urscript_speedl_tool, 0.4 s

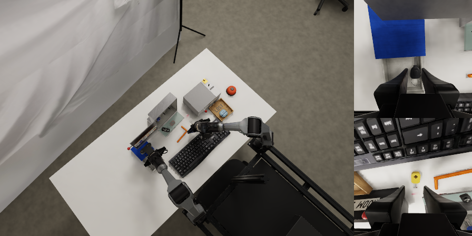R 111 1376 351, -18 94 30, -86 0 -51, 41. L -154 1385 156, -12 98 18, 75 -3 67, 30. Camera 1434, -1 96 28, 100 1 0

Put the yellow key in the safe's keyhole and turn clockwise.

speedl(in_tool([0.024, 0.004, 0.070, 0.00, 0.03, -0.03]), a=5) # right
rq_move(149) # right
speedl(in_tool([0.003, -0.001, 0.047, 0.00, 0.02, 0.01]), a=5) # left
rq_move(217) # left
